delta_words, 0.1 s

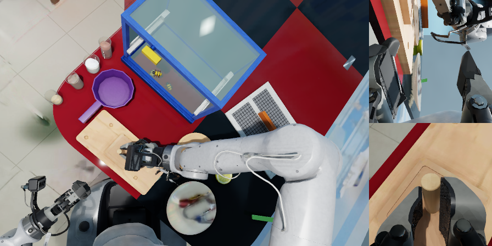R -25 781 -13, -88 45 10, 13 2 99, 14. L -141 788 -126, 77 -1 63, 0 -100 -1, 46. Camera 846, 22 97 11, 97 -22 0

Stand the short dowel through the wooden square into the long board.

R right 4 down 5 near 2 tipleft 3 close 14 L right 0 tipaway 0 open 1
